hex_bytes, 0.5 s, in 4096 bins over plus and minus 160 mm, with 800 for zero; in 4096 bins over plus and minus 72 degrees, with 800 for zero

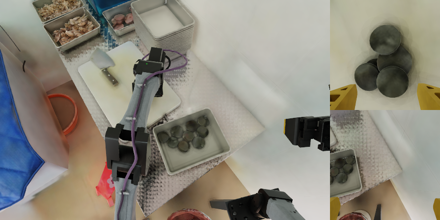R 336 392 163, -1 76 65, 100 -5 7, 93. L -80 663 402, -25 93 28, 96 20 18, 58. Camera 750, 0 90 44, 100 0 0

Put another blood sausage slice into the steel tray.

80080080080080080000078C82091782C7C77D35C1
